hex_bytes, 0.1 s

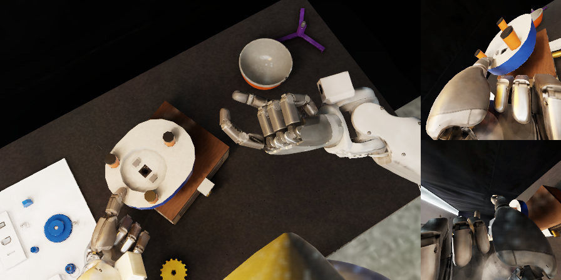R 38 616 255, -83 -14 55, 36 60 71, 48, tips -48 -65 197, -45 -123 201, -22 -78 99, -2 -81 93, 16 -87 81. L -158 780 139, 36 -1 93, 2 100 1, 29, tips -44 77 190, -43 120 197, -20 79 100, 0 81 94, 18 85 83. Camera 955, 0 95 30, 100 0 0

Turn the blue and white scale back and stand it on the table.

80080080080080080078B8008008008008008008008008008008008008008008007F576383E86882F7B9FFF800800800800800800800800800800800800800800800
